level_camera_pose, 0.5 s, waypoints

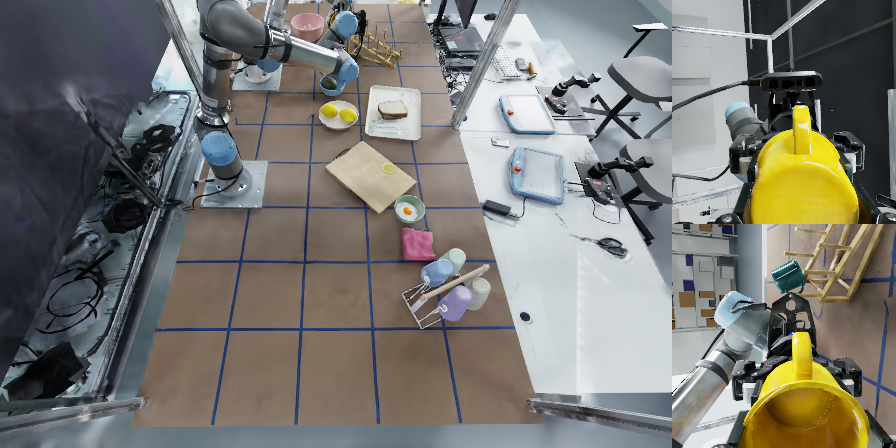R 17 678 1390, -9 42 90, 3 91 -42, 73. L 14 693 1420, 9 -42 -90, -4 -91 42, 66. Camera 1010, 0 87 49, 100 -1 0
R504669598491542590503591458073 L503673605509458410496409542066

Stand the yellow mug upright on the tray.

R504670597491542590504591458033 L503675610508458410496409542084
